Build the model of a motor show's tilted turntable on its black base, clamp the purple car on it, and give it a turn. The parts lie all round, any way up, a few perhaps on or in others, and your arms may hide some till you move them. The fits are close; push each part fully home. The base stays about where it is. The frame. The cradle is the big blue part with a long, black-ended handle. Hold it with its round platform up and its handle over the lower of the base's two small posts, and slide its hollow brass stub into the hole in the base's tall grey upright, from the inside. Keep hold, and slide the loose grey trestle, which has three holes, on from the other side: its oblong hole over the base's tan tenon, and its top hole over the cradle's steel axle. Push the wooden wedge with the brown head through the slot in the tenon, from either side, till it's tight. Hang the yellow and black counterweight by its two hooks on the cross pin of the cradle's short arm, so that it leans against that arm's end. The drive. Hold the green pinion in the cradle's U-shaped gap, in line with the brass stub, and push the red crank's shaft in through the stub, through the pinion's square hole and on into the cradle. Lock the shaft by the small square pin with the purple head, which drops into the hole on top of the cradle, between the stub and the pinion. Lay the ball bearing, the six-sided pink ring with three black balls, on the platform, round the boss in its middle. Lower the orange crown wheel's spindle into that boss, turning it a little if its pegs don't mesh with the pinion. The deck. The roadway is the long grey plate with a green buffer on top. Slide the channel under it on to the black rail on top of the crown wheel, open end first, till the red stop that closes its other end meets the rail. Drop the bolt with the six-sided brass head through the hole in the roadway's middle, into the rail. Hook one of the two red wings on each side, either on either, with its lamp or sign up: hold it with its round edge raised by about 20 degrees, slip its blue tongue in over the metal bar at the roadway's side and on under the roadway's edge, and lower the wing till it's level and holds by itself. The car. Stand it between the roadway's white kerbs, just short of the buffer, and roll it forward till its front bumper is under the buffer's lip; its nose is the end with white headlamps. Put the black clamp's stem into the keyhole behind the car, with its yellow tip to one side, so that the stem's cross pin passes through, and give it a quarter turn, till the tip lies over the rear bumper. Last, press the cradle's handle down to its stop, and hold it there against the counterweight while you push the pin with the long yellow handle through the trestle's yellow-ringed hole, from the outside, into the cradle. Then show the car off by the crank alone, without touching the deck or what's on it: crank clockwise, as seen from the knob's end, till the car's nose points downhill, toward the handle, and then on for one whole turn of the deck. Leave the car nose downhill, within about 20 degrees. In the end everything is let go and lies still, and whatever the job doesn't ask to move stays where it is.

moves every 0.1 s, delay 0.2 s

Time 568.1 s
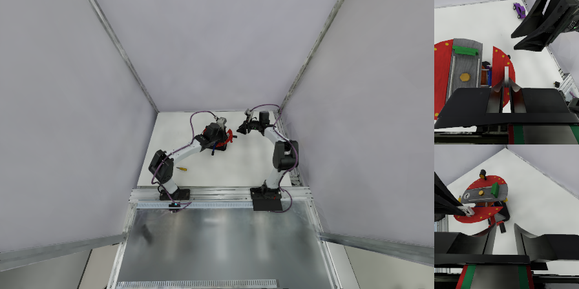C561 R533700394413534537546526585042 L514696375561550562579466449008

L500502501
L500505500
L499505500
L499505500
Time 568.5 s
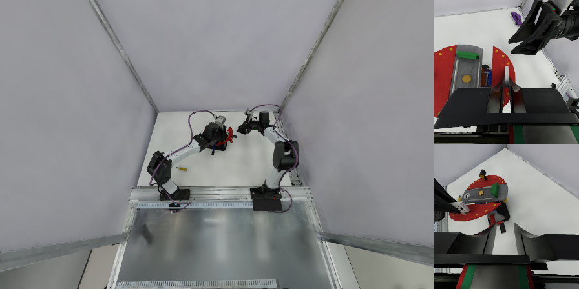C561 R533700394413534537546526585042 L514692375562546563578465448008

L499505500
L500505500
L500505500
L500505499
L500505499
L499505500
L497506501
L496509501
L496511501
L497508502
L497505504
L498503506
L498503505
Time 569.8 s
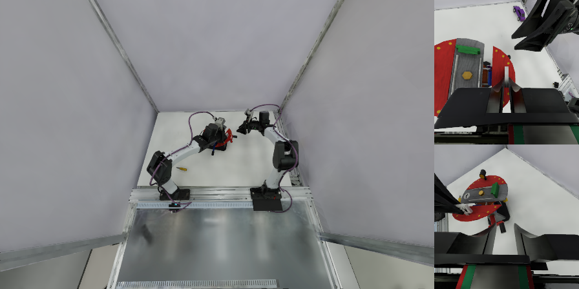C561 R533700394413534537546526585042 L512696374561549562579466449008

L500501504
L502499503502502498493
L502497503502502498493
L502498503
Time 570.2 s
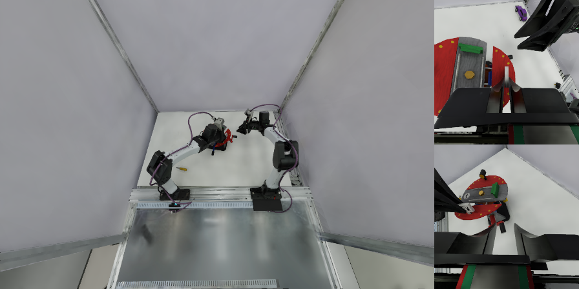C561 R533700394413534537546526585042 L511697375560549563580466450008

L502498503
L502498502
L502499501
hold
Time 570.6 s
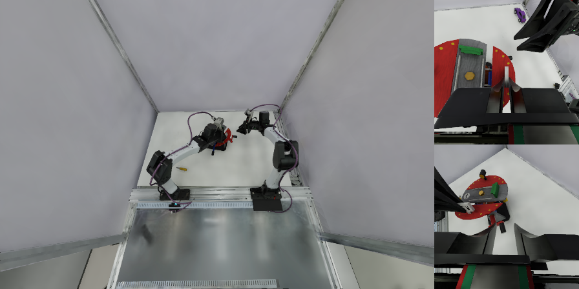C561 R533700394413534537546526585042 L511696375562547563579465449008

L501502500
L500502500
hold
hold
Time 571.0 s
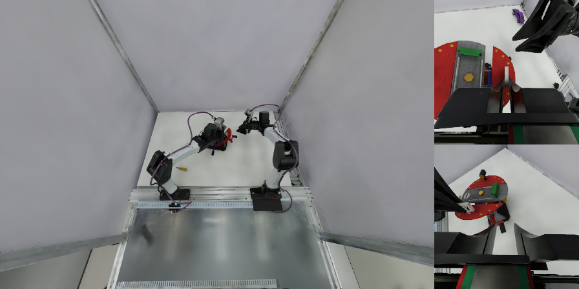C561 R533700394413534537546526585042 L512696376563546563578465448008

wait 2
L498502501
L497504502
L496506503
L496506503
L496505503
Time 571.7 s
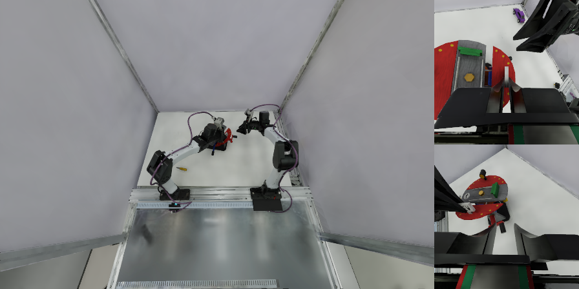C561 R533700394413534537546526585042 L511697376562547563578465448008

L496505503
L496504504
L495503504
L495503504
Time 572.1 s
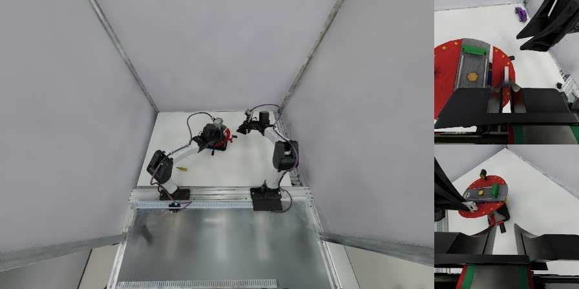C561 R533700394413534537546526585042 L510699377562547563579465449008

L495503504
L497502502
L498502501
L499502500
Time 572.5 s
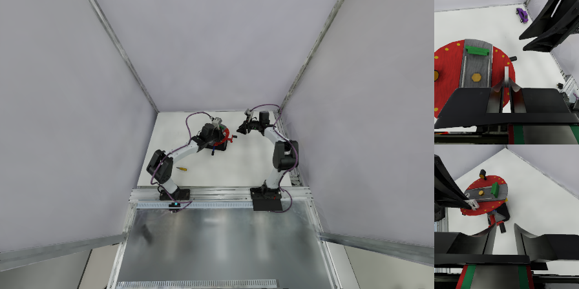C561 R533700394413534537546526585042 L508699378562546563578465448008

L499502500
L499502500
L499502500
L499502500
L499502500
L499502500
L499502500
L499502500
L499502500
L499502500
L500501499500500502493
L501500499501500502493
L501501499502500504493
L502502498503500505493
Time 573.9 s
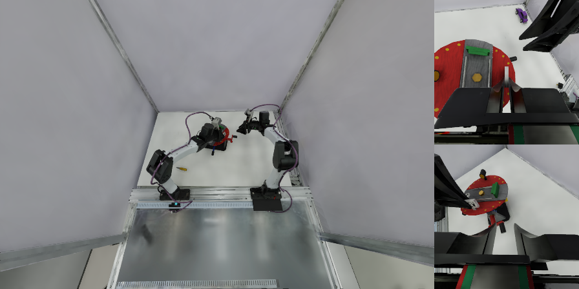C561 R533700394413534537546526585042 L508699378563546563578465448007

L503503498505499508493
L502504499506498510493
L502504499507498511493
L502504499507498512493
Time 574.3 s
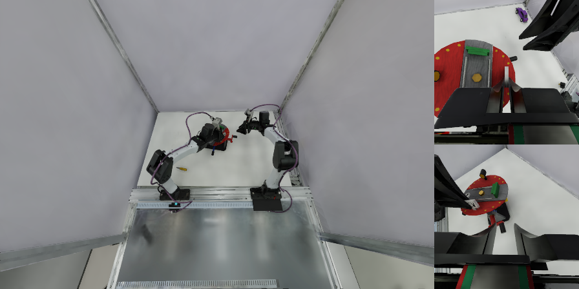C561 R533700394413534537546526585042 L508699378562546563578469446007

L502504499506498512493
L503504499506498512493
L502503499506498512493
L502503499506497512493
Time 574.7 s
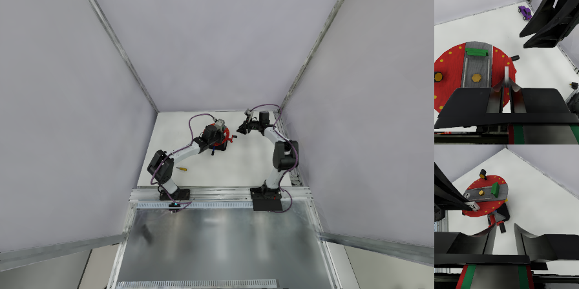C561 R533700394413534537546526585042 L509700378558547567581480444007

L503502499505497512493
L503502500505497512493
L503502500504497511493
L502502499504498510493
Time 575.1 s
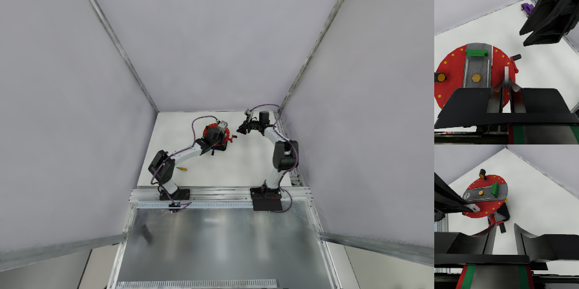C561 R533700394413534537546526585042 L510701377553547570582491444007

L502501500502498508493
L501501500501498506493
L501500501500498504493
L500500500499498503493
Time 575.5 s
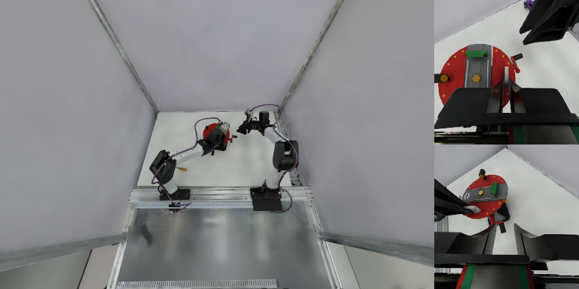C561 R533700394413534537546526585042 L511702377550548572583499444007

L500500500499498503493
L500500500499498503493
hold
hold
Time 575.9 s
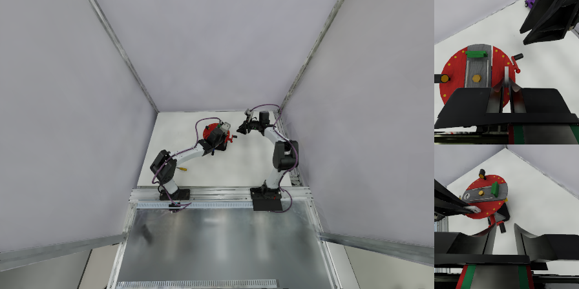C561 R533700394413534537546526585042 L511702377548548573583500445007

hold
hold
hold
hold
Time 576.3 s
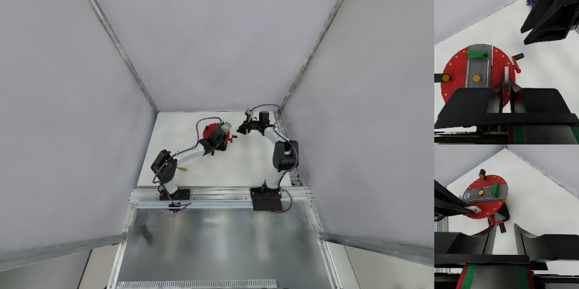C561 R533700394413534537546526585042 L511702377547549573584502445008

hold
L499500500500500498493
L499500501501501497493
L500500501501500497493
L500500501501499497493
L502500501501497497493
L502500503501495497493
L502500505501493498493
L503500507501491498493
L503500508501490497493
L503500508500490497493
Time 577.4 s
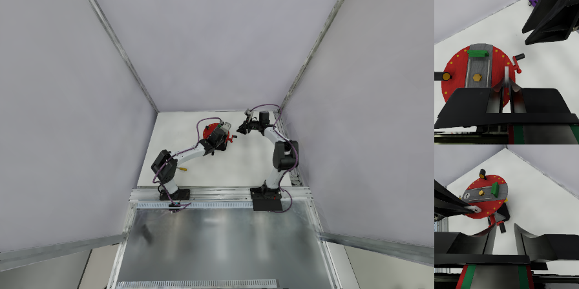C561 R533700394413534537546526585042 L511702377544549575585502448008

L503500508500490498493
L503500509500489498493
L502500509500489498493
L502500508500489498493
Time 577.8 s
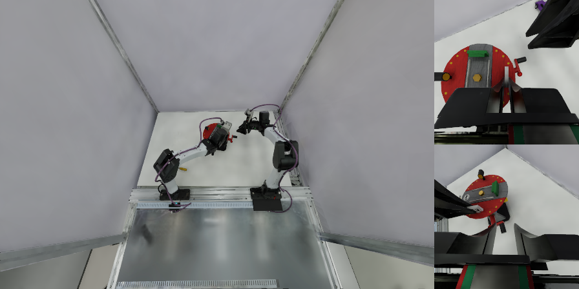C561 R533700394413534537546526585042 L512702379538549578589502455008

L502500508500490498493
L501500508501490498493
L501500508501490498493
L501500509501489498493
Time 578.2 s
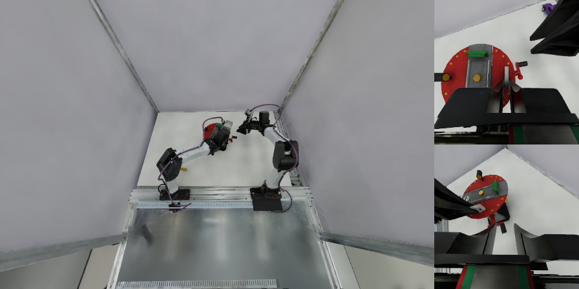C561 R533700394413534537546526585042 L512702380531549582593502463008

L501500509500489498493
L501500509501489498493
L500500509501489498493
L500500508501489498493
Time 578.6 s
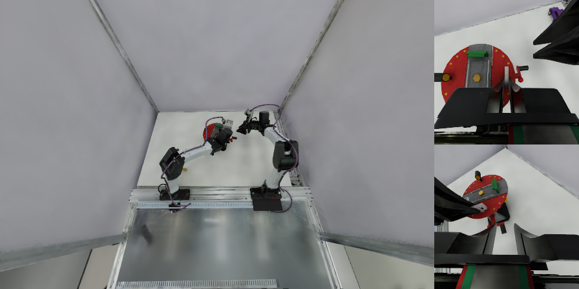C561 R533700394413534537546526585042 L513702382524549584596502472008

L500500509501489498493
L500500509501489498493
L500500509501489498493
L500500509501489498493
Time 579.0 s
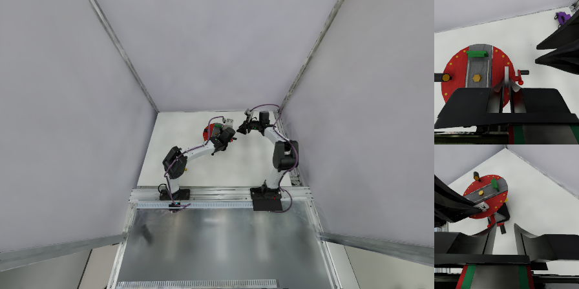C561 R533700394413534537546526585042 L513702384516549586598502480008

L499500508501490498493
L499500508501491498493
L499500507501492498493
L499500506501492498493
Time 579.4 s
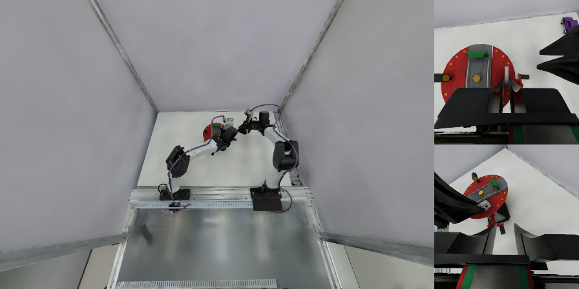C561 R533700394413534537546526585042 L513702385509549587599502489008

L499500505501494499493
L499500504501496499493
L499500503501497499493
L499500503
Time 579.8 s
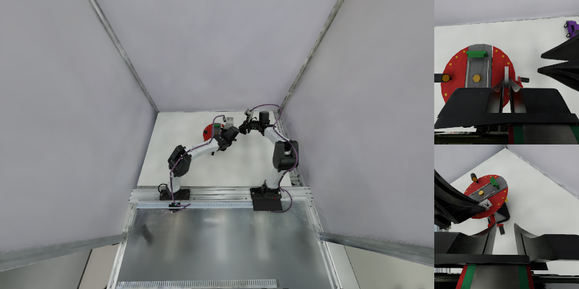C561 R533700394413534537546526585042 L513702386505549587600502493008

L499500503
L499500503
L499500502
hold
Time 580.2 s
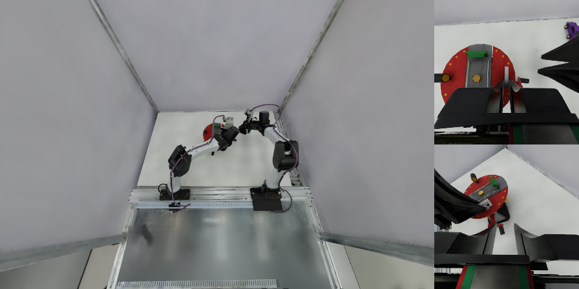C561 R533700394413534537546526585042 L513702387504548587600501495008

hold
hold
R511504506500505498500 L500501501500500500531
R522507512500509496500 L500501501500500500531
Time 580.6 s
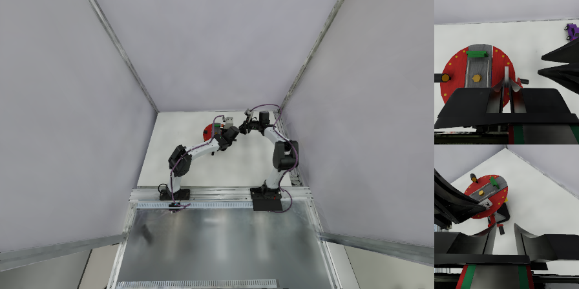C561 R533700394413534537546526585042 L513702387504548588600500496008

R535512518499515494507 L500498496500500500527
R542515522499518492507 L501492491
R538516521499517493505 L501488489
R538517521499518493506 L501486485
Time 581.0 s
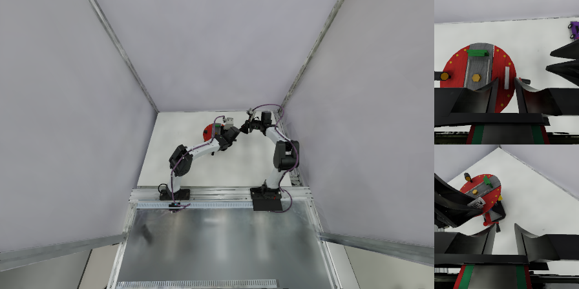C561 R539701397418536544554524581046 L513703387502548587600502497037

R538519523499519493506 L501483480
R537520522499518493500 L501481480500502497500
R539522524498519493505 L500476476500502496500
R541524526498520494500 L498472473500502496500
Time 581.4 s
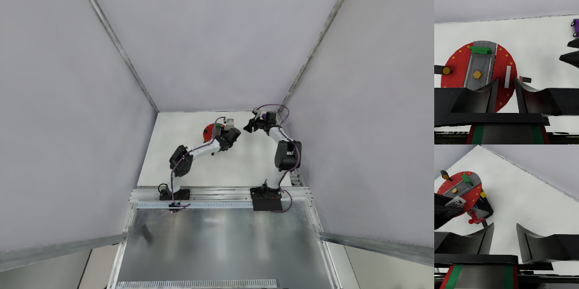C561 R550704403428541556567520571054 L513704385500549587600504497037

R538526525497519495500 L497472473501501496500
R541527527498520495505 L493465474499502494500
R542526529498520494500 L489460477496503493500
R540523529499519494500 L487459480495503493500
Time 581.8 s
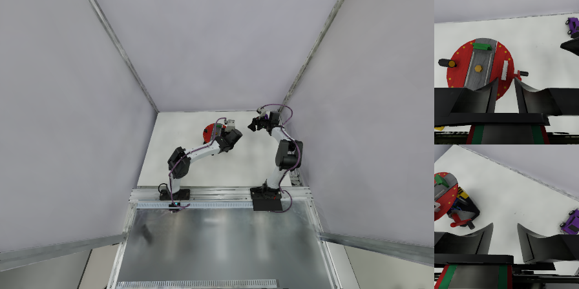C561 R561707408441546567579516559059 L514699379502549587600504496037

R542521531500520494505 L481459482492506489500
R543517534501521494500 L478459483490509486500
R541512535503520495500 L476462485490510485500
R540510534503519495500 L467471487490512483500
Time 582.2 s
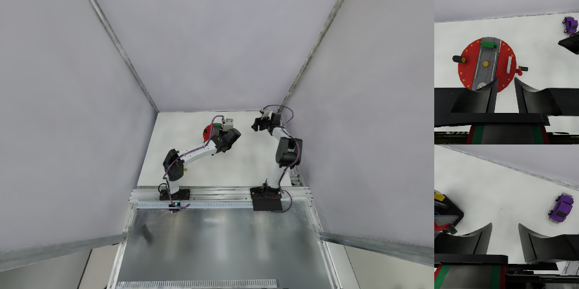C561 R572715413456551574589514544065 L510692375505553585600501494037

R538511532503518495500 L463486486489515483500
R532509528503515496500 L470499485489516486500
R529508527503513497500 L474500490493518485500
R528508526503513497500 L479499491496520482500
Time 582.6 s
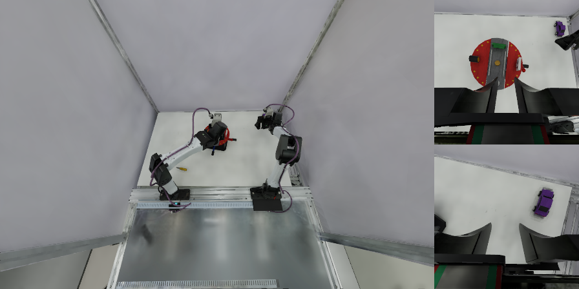C561 R581718420470553579595509530067 L497684374515559579599487491037

R526507525504512497500 L482500491498521483500
R525507523504512497500 L479498494501521481500
R523508522503511497500 L481496497505522480500
R522506522503510497500 L483498496506522480500
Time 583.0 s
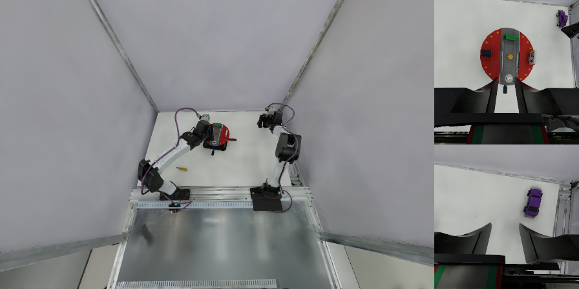C561 R587720424479553582598507521067 L484689373527564572596476485037

R523506523504510497500 L483500497509523481500
R523506522504510498500 L486500498512524481500
R522507521503510498500 L488500497513524482500
R523508523503510498500 L488502497515524483500
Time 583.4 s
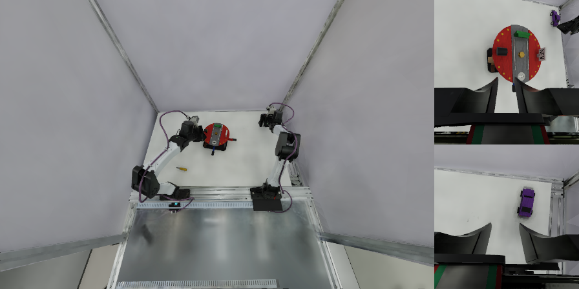C561 R592722427486553583599505514067 L471695374542561568590463478037

R523508524503511498500 L489501498517525483500
R521508522503510498500 L494499497517523485500
R520509521503509498500 L496505497518523486500
R519508519503509498500 L499510497518522487500
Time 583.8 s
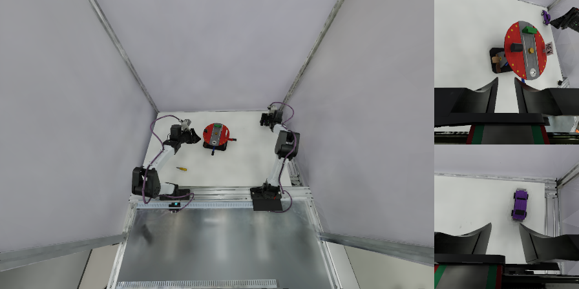C561 R596724431492553584600503508067 L461702376556551565582453467037

R518507520504508498500 L498514495517522488500
R515505517504507498500 L501505494515518491500
R514505516503506498500 L505498495516516493500
R513504516503506499500 L510496493516515494500
